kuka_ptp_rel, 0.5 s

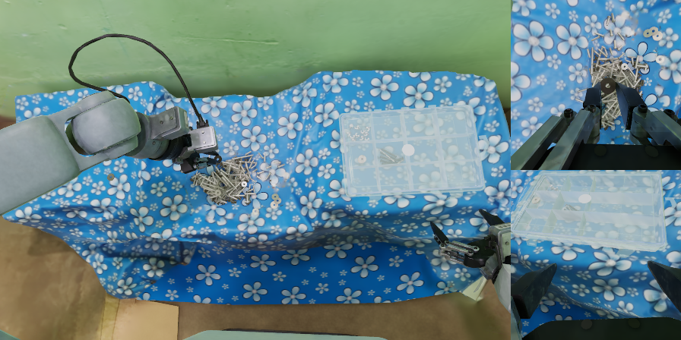R joints -123 69 70 135 29 -28 -29, 294 -329 105, 78 22 -59, 26 -97 -3, 101. L joints 125 27 -75 -114 -56 33 32, 416 163 120, 16 -38 -91, -97 -21 -8, 18. Camera 140 2 873, 31 9 -95, 2 -100 -9

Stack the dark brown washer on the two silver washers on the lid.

L: PTP_REL {A1 2.00, A2 11.53, A3 -1.77, A4 -2.42, A5 -19.07, A6 3.29, A7 -18.50}
L: GRIP(12.8)
